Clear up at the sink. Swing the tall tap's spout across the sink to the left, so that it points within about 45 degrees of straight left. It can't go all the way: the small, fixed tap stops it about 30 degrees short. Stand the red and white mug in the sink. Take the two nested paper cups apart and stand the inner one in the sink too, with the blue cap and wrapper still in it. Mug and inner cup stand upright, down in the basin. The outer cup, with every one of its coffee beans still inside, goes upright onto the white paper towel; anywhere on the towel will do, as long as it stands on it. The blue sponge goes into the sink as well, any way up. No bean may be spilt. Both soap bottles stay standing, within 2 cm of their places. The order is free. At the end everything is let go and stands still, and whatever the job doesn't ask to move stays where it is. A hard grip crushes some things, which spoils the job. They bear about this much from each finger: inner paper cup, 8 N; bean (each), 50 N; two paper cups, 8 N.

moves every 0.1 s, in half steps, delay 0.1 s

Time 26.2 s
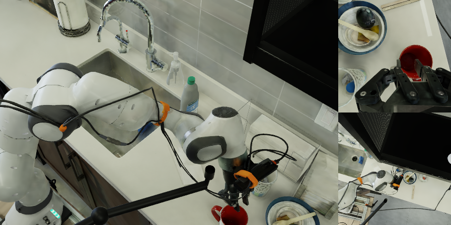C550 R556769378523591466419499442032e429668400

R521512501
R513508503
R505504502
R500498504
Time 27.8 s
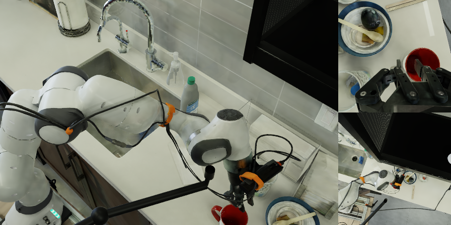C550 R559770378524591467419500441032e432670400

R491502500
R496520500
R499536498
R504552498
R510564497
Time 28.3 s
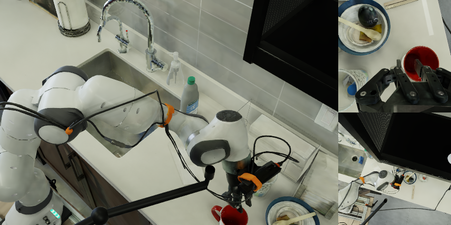C550 R558772378523592467419499441032e432671400

R516570496
R520570494
R521550493
R521532493
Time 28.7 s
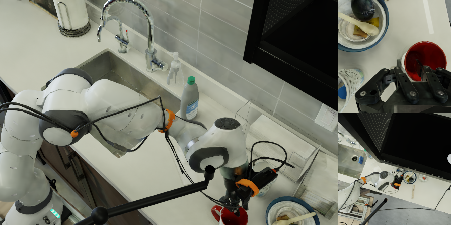C550 R557781378522592469420499440032e434672400

R520514492497500495468
R520506492497500495468
R520506492495502496471
R519506493495502496480
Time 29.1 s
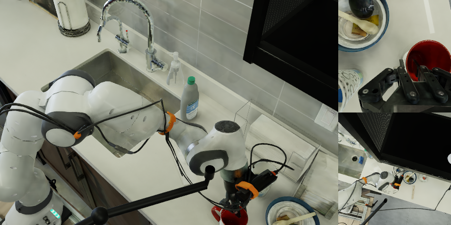C550 R557783378522592469420499440016e435673400

R517506494495502496488
R515506494496500497492
R515508494496500497492
R513508495497500499492
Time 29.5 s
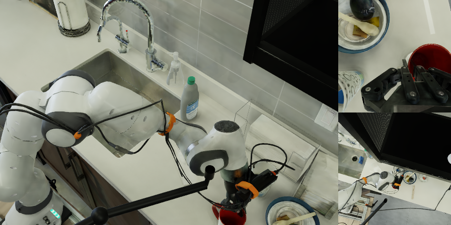C550 R558783378523592468419500441008e435673400

R512508496
R508508498
R505508497
R504508498
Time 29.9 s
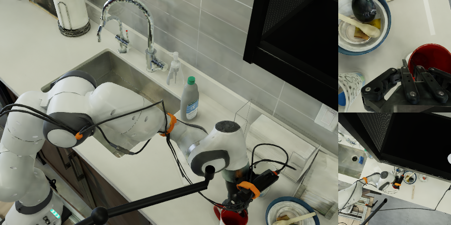C550 R559783378524592468419500441008e436674400

R502508499
R502508499
R500508500
R500508500
R498508501
R497508499
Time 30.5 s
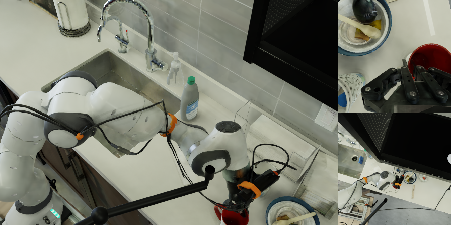C550 R560783377524591467420500441008e436674400

R497508499
R497508499
R497508499
R496508500
R496508500
R496508500
R496508500
R496484500
R496460500
R487446509
R478430518
R447426550
R417424579
R380432611
R349440630
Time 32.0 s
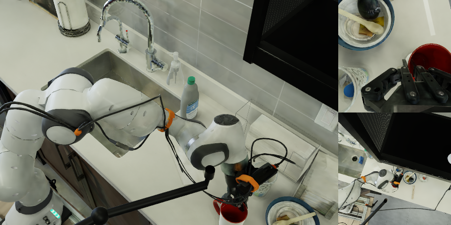C550 R558780384524591467420500441008e433672402

R329448635
R321450633
R318450627
R320450622
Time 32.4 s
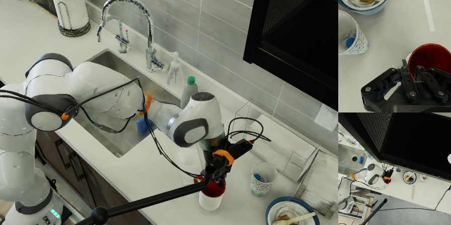C550 R540779405524592467420500441008e422664406

R324452618
R328452616
R331454612
R334454610
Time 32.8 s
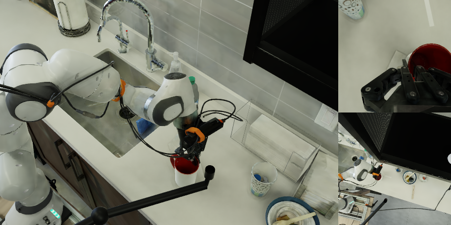C550 R519778427523592468419500441008e410659408

R336454609
R339456608
R341458607
R341460607
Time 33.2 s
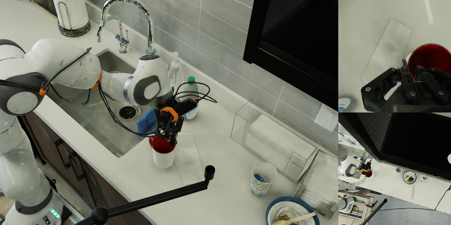C550 R499777447524592468420500440008e400656410

R343460606
R345460605
R347462606
R351466604
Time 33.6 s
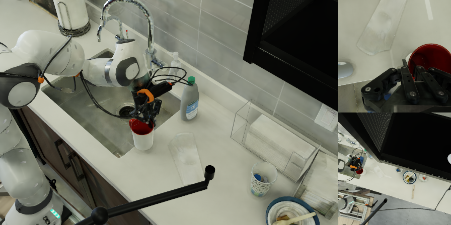C550 R479777468524592468420500440008e394655412

R356472606
R360478608
R366494612
R370512614
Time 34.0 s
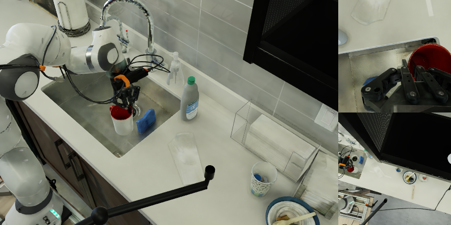C550 R457777486525592469420501440008e392655416

R378536612496504502492
R383556610495504503492
R401584596495504503492
R418604585494502501492
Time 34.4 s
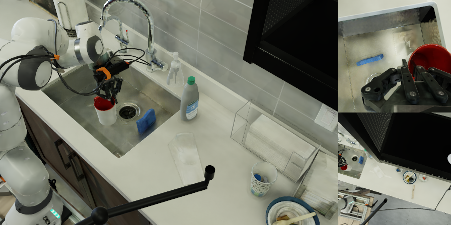C550 R438786503524592470420502440008e396659426

R446624561493502499492
R465638550
R485624532
R498606523
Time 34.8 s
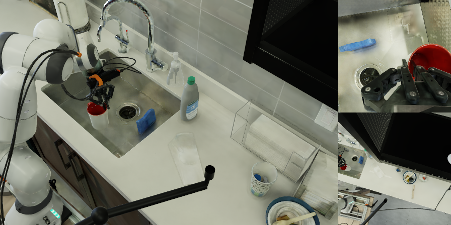C550 R428807512523591467419499441008e404669441

R508568516
R510538515
R510516515
R507506514
